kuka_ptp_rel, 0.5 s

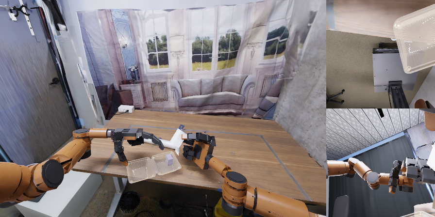R joints 123 -92 47 62 -49 -41 10, 681 -94 199, -4 88 48, -50 -43 75, 57, tips -86 -66 154, -125 -146 142, -98 -161 139, -37 -90 43, -19 -109 36. L joints -128 -87 -135 38 -67 -94 -97, 589 131 144, -63 -12 -77, 56 -76 -33, 151, tips -94 46 167, -184 208 114, -159 231 110, -37 90 42, -18 109 35. Torso joints 584. Base. Camera 87 -1 695, 88 0 -47, 0 -100 1

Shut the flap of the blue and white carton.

R: PTP_REL {A1 1.52, A2 -12.52, A3 1.08, A4 2.73, A5 -6.60, A6 -16.73, A7 27.13}
R: GRIP(53.7)
L: PTP_REL {A1 10.99, A2 -15.46, A3 -7.74, A4 20.37, A5 -12.19, A6 0.26, A7 -0.97}
SET_base({forward 0.3, left 0.0, turn_left -0.12})
